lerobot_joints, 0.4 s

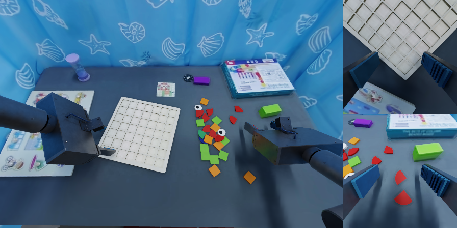R joints 94 -108 62 105 -29 -73 -163, 406 -231 40, 72 6 -70, 8 -100 0, 74. L joints -105 -75 132 -127 -27 107 4, 355 233 41, 17 -28 -94, -87 -50 -1, 74. Camera 199 48 468, 50 -1 -87, 1 -100 1
{"right_j1.pos": 93.9, "right_j2.pos": -108.4, "right_j3.pos": 61.7, "right_j4.pos": 105.5, "right_j5.pos": -29.5, "right_j6.pos": -73.0, "right_j7.pos": -162.9, "right_grip.pos": 100, "left_j1.pos": -105.0, "left_j2.pos": -74.9, "left_j3.pos": 132.1, "left_j4.pos": -127.1, "left_j5.pos": -27.2, "left_j6.pos": 106.6, "left_j7.pos": 3.8, "left_grip.pos": 100}

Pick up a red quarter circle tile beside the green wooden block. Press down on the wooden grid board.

{"right_j1.pos": 93.7, "right_j2.pos": -108.0, "right_j3.pos": 61.9, "right_j4.pos": 105.3, "right_j5.pos": -29.1, "right_j6.pos": -72.7, "right_j7.pos": -163.0, "right_grip.pos": 48, "left_j1.pos": -104.8, "left_j2.pos": -74.9, "left_j3.pos": 132.1, "left_j4.pos": -126.9, "left_j5.pos": -27.1, "left_j6.pos": 106.3, "left_j7.pos": 3.9, "left_grip.pos": 47}
